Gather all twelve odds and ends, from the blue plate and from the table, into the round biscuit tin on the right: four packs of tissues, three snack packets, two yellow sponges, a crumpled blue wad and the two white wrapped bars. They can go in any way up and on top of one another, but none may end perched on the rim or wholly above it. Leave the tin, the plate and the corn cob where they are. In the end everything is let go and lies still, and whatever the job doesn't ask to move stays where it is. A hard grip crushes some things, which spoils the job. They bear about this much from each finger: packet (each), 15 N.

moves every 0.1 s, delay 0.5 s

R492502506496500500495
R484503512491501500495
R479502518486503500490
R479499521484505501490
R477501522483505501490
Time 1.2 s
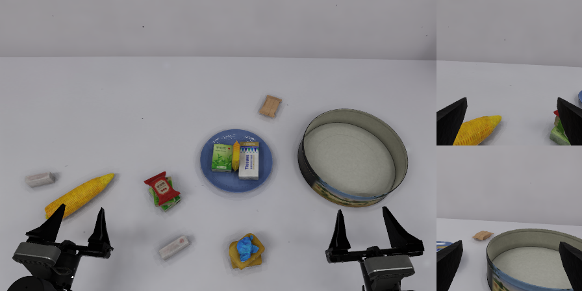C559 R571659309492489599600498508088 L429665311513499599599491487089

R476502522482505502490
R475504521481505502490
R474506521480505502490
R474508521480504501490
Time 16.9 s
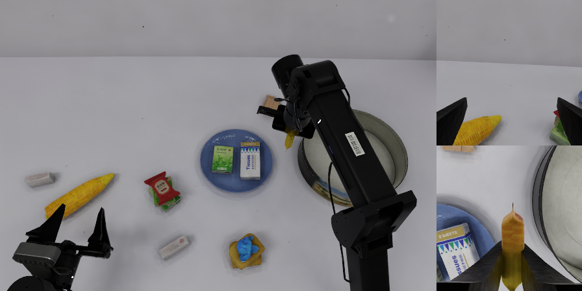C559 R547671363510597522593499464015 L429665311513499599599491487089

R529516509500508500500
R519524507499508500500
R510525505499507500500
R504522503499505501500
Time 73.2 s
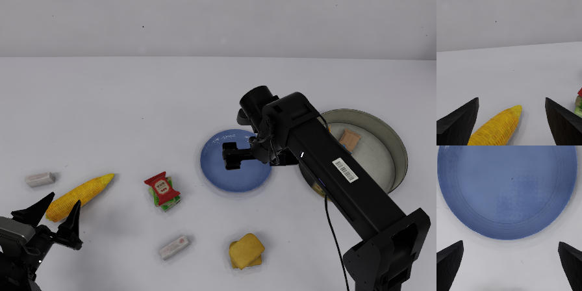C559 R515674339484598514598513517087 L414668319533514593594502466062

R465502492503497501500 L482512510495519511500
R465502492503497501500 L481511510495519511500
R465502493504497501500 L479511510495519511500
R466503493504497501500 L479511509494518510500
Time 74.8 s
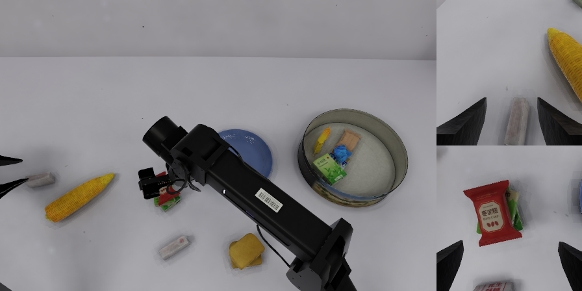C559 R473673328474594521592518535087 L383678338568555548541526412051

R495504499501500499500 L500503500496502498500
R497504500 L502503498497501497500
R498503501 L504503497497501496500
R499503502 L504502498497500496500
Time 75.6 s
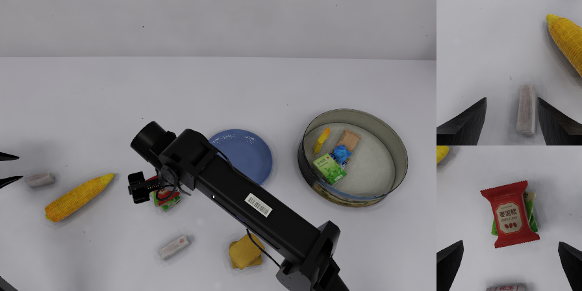C559 R469673326473594521591518537087 L379679340569559542534525409051

R500502500 L503501499
hold
hold
hold
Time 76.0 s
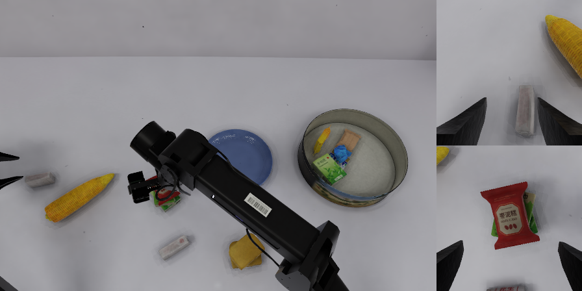C559 R469674326473594522591517536087 L380679340570559542534524409051

hold
R498509502499500499500 L498509499499500499500
R496517504 L495518498497500498500
R494527505498501497500 L497528498494499496500
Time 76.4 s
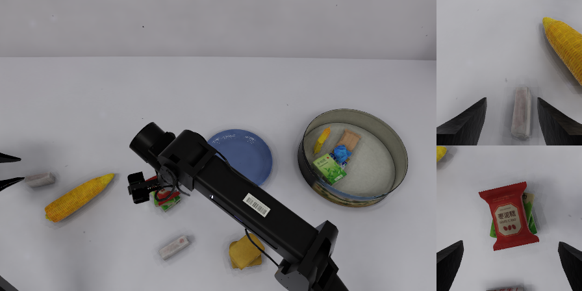C559 R469674326474594522592517536087 L380679339571558541534522409051

R493532507498501497500 L500531499493499496500
R494533507498501497500 L504528502495500498500
R493530506498501498500 L508523505
R495526506 L507516505
R496522505 L504512504
R496515505 L500507502
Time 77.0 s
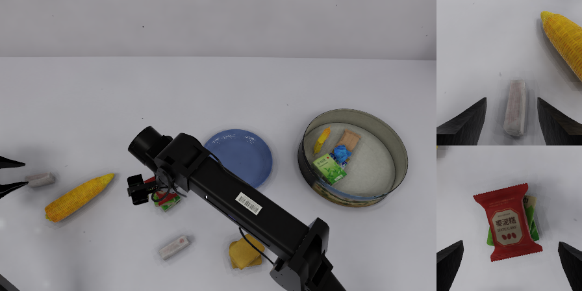C559 R467683328477595520592515535087 L380688339574556538536514408051

R497512504 L499503502
R499508503500500500495 L499501501500500501495
R500504502500500500495 L499500501500500501495
R501502501499500500493 L499500501500500501493
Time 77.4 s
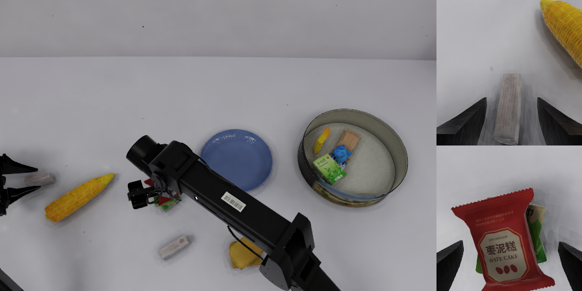C559 R465694329479596518593513535087 L384695340575556536536511407051

R502503501499500499493 L499500501500500501493
R502502500499500499493 L499500500500500501493
R501502500499500500493 L499500500500500501493
R500500500500500500493 L499500500500500501493
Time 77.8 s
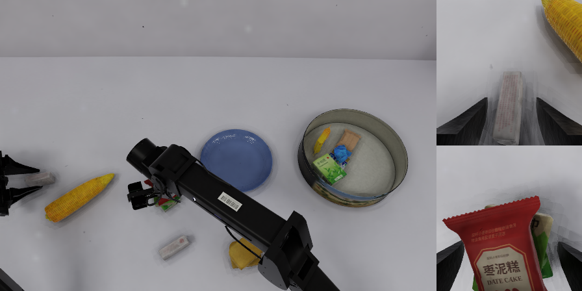C559 R464696330479596519593514535083 L384695340574556536536512407047

R500500500500500500493 L499500499500500501493
R500500500500500500493 L500500499500500500493
R500500500500500500493 L500500499500500500493
R500500500500500500493 L500499500500500500493
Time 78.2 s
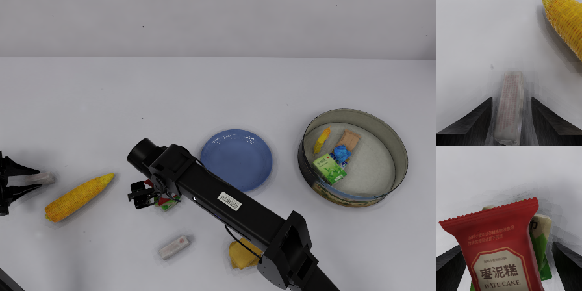C559 R464697330479596518593513534073 L384695341574557536536512407038

R500500500500500500493 L500500500500500500493
R500500500500500500493 L500500500500500500493
R500500500500500500493 L500500500500500500493
R500500500500500500493 L500500500500500500495
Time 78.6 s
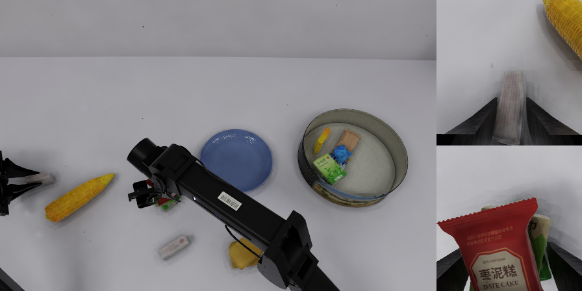C559 R464697331479596518593513534063 L384696340574557536536512407028

R500500500500500500493
R500500500500500500493
R500500500500500500493 L500500500500500500506
R500500500500500500493
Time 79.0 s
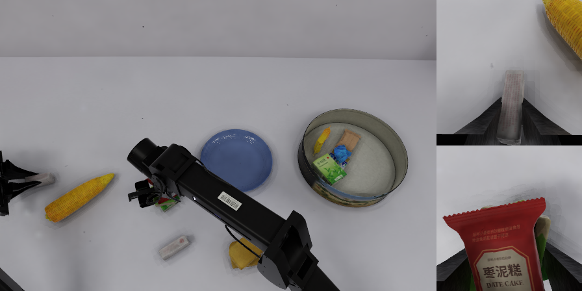C559 R464697331479596518593513534055 L384695340574557536536512407021

R500500500500500500495
R500500500500500500495
R502491498500500500506 L495492498
R504483496 L491484495
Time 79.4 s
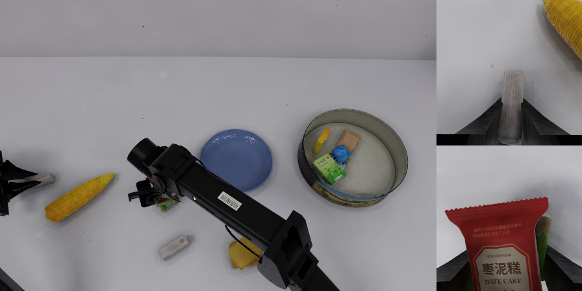C559 R464697331479596518593513534050 L384695340574557536536512407020

R506472494 L486476492505500503500
R507463493501500502500 L484471490510500505500
R508459492502500503500 L482468491513500507500
R508460491503500504500 L483468492514500507500
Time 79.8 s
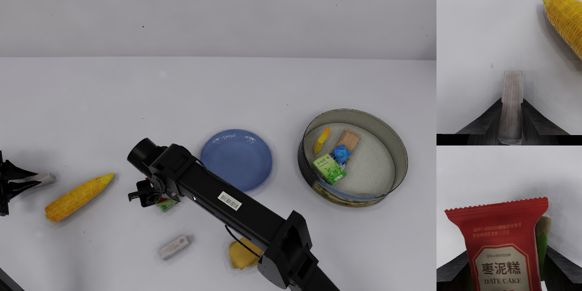C559 R464696331480596518593513534050 L383695340574557536536512407019

R505473493 L490480496510501503500
R502484496 L497489499505501500500
R502491497 L501495501502500499500
R502492497 L501497501
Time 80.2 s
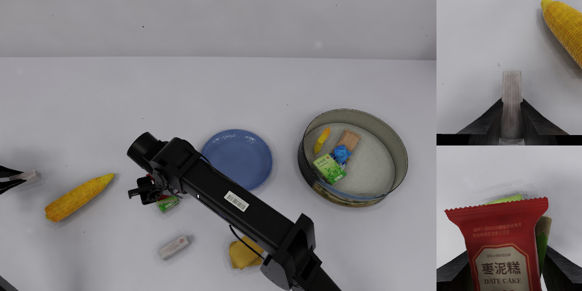C559 R467685329478596519593514534050 L376685337569559542535523409019

R502492497 L500497501502499499500
R501494498 L499496501
R500497498 L499496502
L500497502
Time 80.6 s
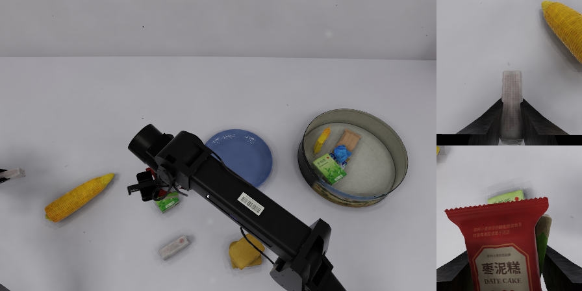C559 R469677327476595521592516535050 L373680336567558546533532411019

L500497502
L500497502
L500497502
L500498501
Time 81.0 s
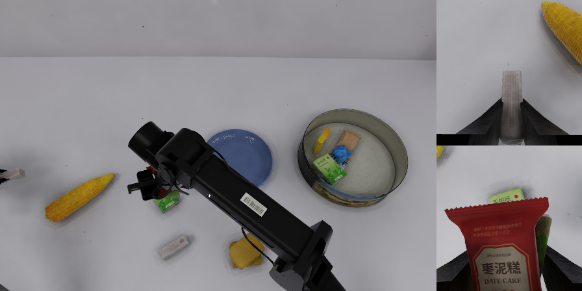C559 R469675326476595521592516535050 L373680335567558546533532411019

hold
hold
hold
R515500504500504500500 L512490501
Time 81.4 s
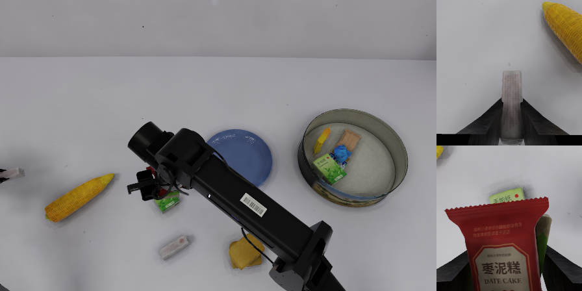C559 R469675326476595521592516535049 L373679336567557547534533412019

R530500507499508500500 L524481502
R529495511501509501500 L524480503500500499500
R528493513502511502500 L527486504499499498500
R531497510501512501500 L531492503498498498500
R535497511500513500500 L536491505
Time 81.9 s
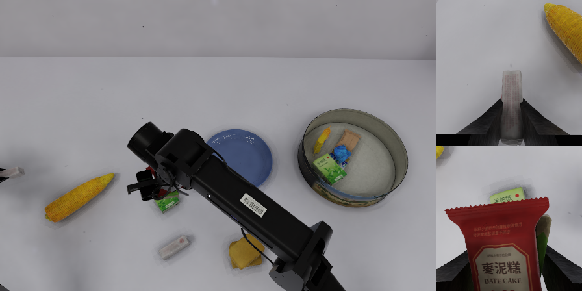C559 R471676325478595520593515534049 L374678335567557547534533412019

R537495513501514500500 L537492506500497499500
R537496512501514500500 L536496505499497499500
R536497511500514500500 L535497506499497499500
R537497511500514500500 L535498506
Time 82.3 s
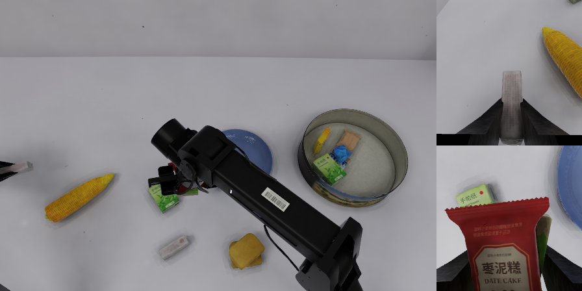C559 R483676328481596521597515521049 L385672336568557547535532412019

R538497511500515500500 L536499506500497499500
R537496510501514500500 L535499507500497499500
R537496511501514500500 L535499508500497499500
R538497511501514500500 L536499507500497499500
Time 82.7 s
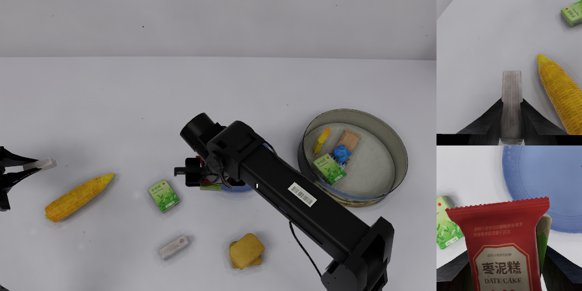C559 R498675333486596523599514503049 L400669337568557547536530412019

R538497510500514500500 L535500507500497500500
R538497510500514499500 L534500508500496500500
R538497509500514499500 L534501508500496500500
R539498508500514499500 L533500508500496500500
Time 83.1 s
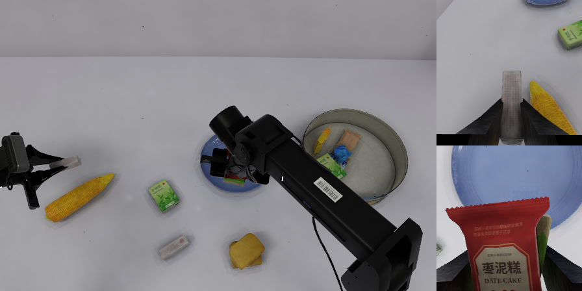C559 R512675336491597524598513485049 L415669338568556548539528412019

R539498508500514499500 L533499509500496501500
R539497509500514499500 L534498509501496501500
R539497508500514499500 L534498509501496500500
R540497507500514499500 L534498509501496500500
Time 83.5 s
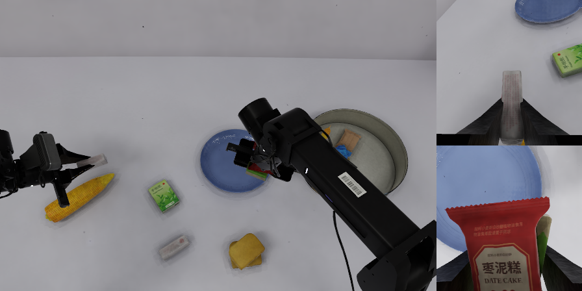C559 R526675340496597525594512467049 L430669339568555548541526412019

R540497507499514499500 L534498510501496500500
R539498508499513499500 L534497510502496500500
R538498508500513498500 L534496510502495499500
R538498508500514498500 L535496510502495499500
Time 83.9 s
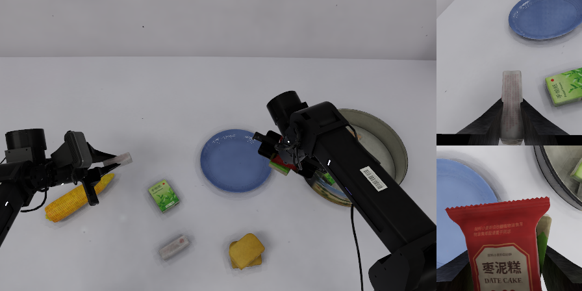C559 R540675344501597524586511451049 L445669340568556548542524413019

R538498508499514498500 L535496510502495499500
R540498509499514499500 L535496510502495499500
R540498508499514499500 L535495511502495499500
R539498507499514499500 L536494511503495499500
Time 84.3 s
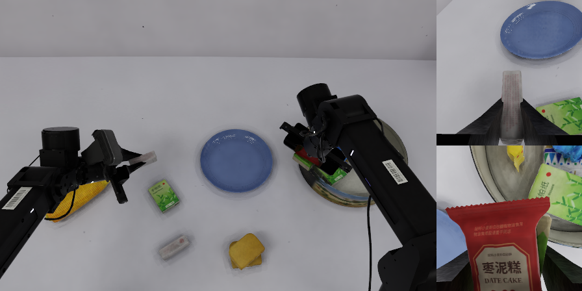C559 R555675347506597522576510436049 L459670341567556548544522413019

R538498507499513498500 L536494511503495499500
R539499507499513498500 L536493511503496498500
R539499507499514498500 L536493512503496498500
R539503506498514498500 L537493511503495498500
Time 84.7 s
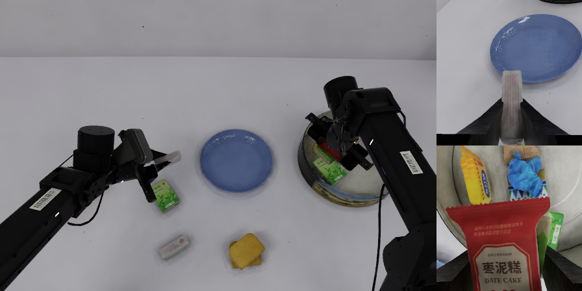C559 R570675351511598519563508423049 L473670342566557549546520413019

R538506505498514499500 L538493511503495498500
R537508505498514499500 L537492511503495497500
R533515505499514498500 L537493511503495497500
R528523504499514498500 L538493510503495497500
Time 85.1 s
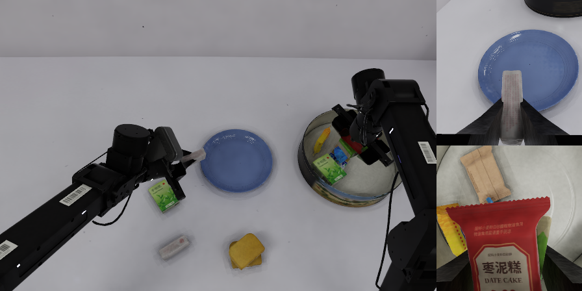C559 R584675355515598516549507413049 L488670344566557549547520414019

R525527505499513499500 L538493510503496497500
R518529503499511499500 L538492510503496497500
R511530501500508498500 L538493510503495497500
R506530501500507498500 L537494509502495498500
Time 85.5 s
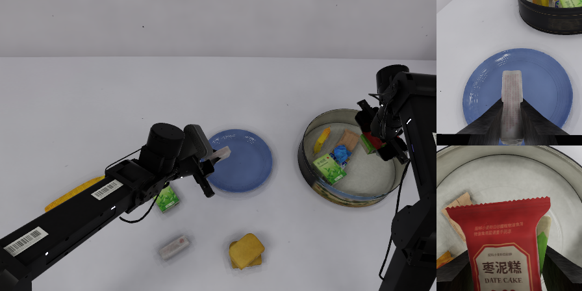C559 R598679357518598511533504406049 L502671345565557550549518415019

R504522502500504499500 L537495509501495498500
R503514501 L537495509501495498500
R503509500 L537496508502496497500
R503505500500501499522 L537497508502496497500
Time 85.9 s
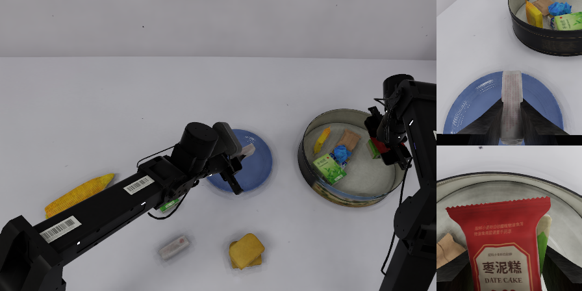C559 R604691358520598506519503402049 L517670347565556552551518416019

R503502500500501499522 L538496508502495497500
R503501499500501499513 L538496508501495498500
R503498498 L538497507501495498500
R502495498 L537500508501496498500
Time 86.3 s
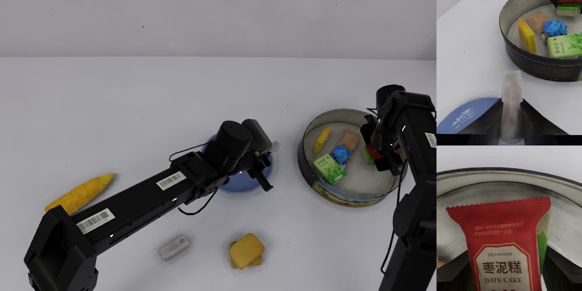C559 R604698359520598506516503401049 L532670348565556552553517417019

R502493498 L536501508502496497500
R503480498 L536505507501496498500
R503468498 L536508507501495498500
R502464497 L535511506501495499500
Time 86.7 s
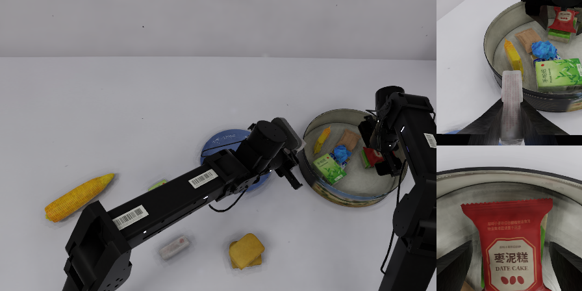C559 R604698359521598507516503401070 L547669350565555553555515418019

R502465495498498499500 L524519505501496499500
R501466495498496499500 L513527504500497500500
R500468495498489498500 L506522507501496499500
R499469494498483497500 L503515507503496498500
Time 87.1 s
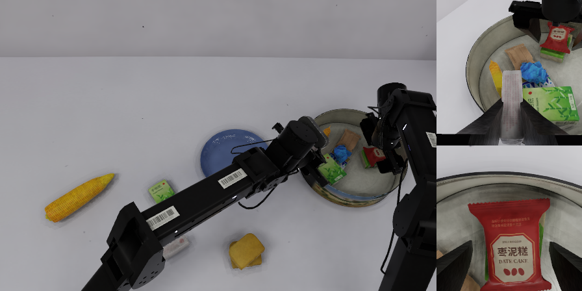C559 R604692360521597508516505401070 L561671351565554554556513418019

R496470495498479496500 L503504506504497497518
R493467496499478496500 L503496505503498497518
R486475495499479497500 L503491505503498497511
R480484493499480497500 L502492505503498497500
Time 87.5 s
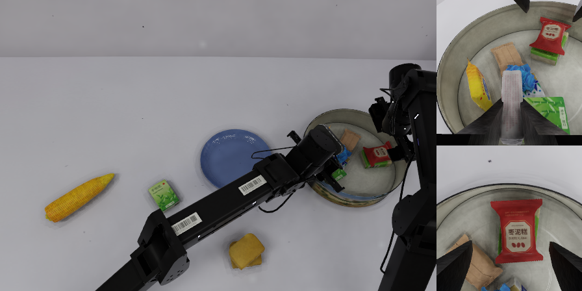C559 R604678360521597510521506402070 L568681351563557553557512419019

R480492495499484498500 L501485505503497497500
R484496498501488498500 L501475504503497496500
R493498499501494499500 L495465505502496496500
R498498501 L489465506501495498500
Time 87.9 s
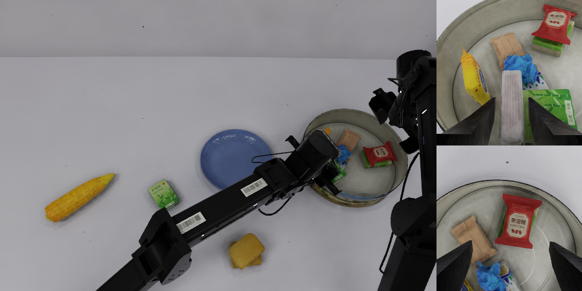C559 R602667359522596515545504411070 L568683352563556554558513419036

R500498500 L477470509499493499540
L467478513498491500540
R500498500 L464483514497491500538
R498498499500499500505 L464490514496491501519
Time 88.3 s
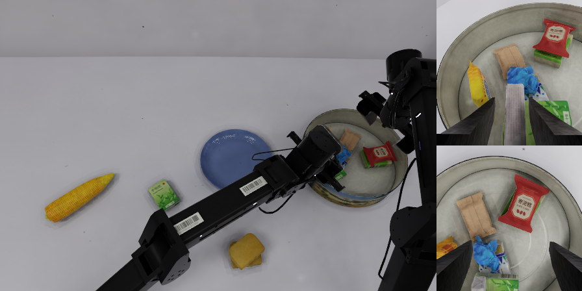C559 R595666358521596518558502419070 L568677352564554555559512420036

R495498498500498500505 L464495512495492502508
R493499498 L464497512494492503500
R481502495501494500500 L463498512494492503500
R471504493501491500500 L462499512495492503500
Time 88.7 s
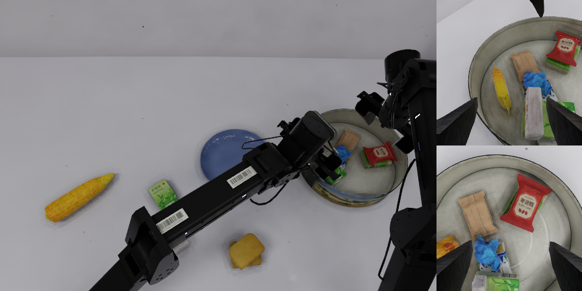C559 R595666358521596518559502419070 L557667355559556558565509424080

R466502494501489500500 L462499512495492503500
R463503495501488500500 L463498512496492502500
R462504493501487500500 L463498511496492501500
R465504492501487500500 L464498511496493501500
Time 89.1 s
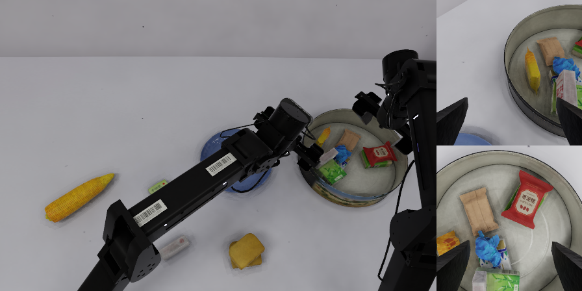C559 R592666356521596518561502421075 L543666359551563558572507431087

R464503493502487500500 L464498512496493501500
R463504493502487500500 L463499512496493501500
R464504493501487500500 L464499511496493501500
R464503493501487500500 L464498511497492501500
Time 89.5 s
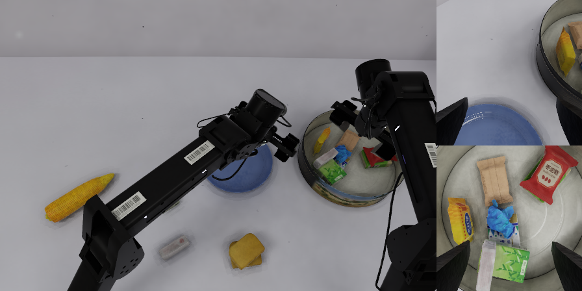C559 R578668353518596521573502432075 L528666362542569558578505437087

R464503492501487500500 L463498511497492501500
R464503492501487500500 L463498511496493501500
R463504492501487500500 L463498511496493501500
R463504492501487500500 L463498511496493502500
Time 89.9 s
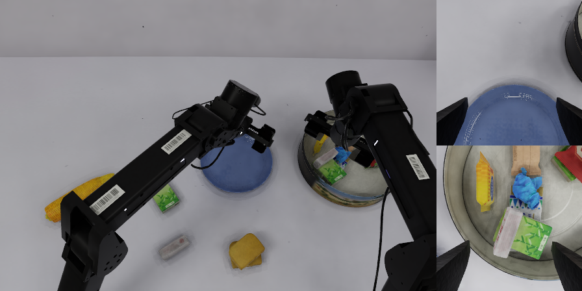C559 R564669349514596526584502445075 L514666366536574556583502444087

R464504492501487500500 L464497511497493502500
R464503492501487500500 L463497511497493502500
R464503492501487500500 L463498511496493502500
R464504492501487500500 L463497511496493502500
